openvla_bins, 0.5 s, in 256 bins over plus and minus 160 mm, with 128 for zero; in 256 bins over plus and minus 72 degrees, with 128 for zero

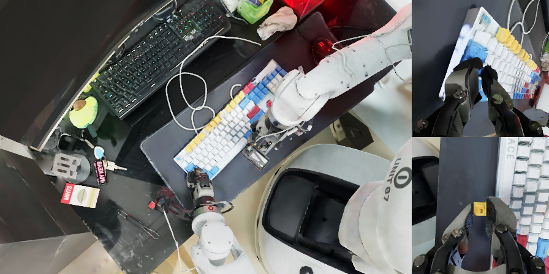R 138 25 1068, -31 50 81, -75 -65 11, 15. L -22 97 1081, -17 -64 75, 18 -77 -61, 0. Camera 1120, 0 -20 -98

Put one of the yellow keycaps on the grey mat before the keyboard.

137 143 161 128 128 129 0 128 128 128 128 128 128 0
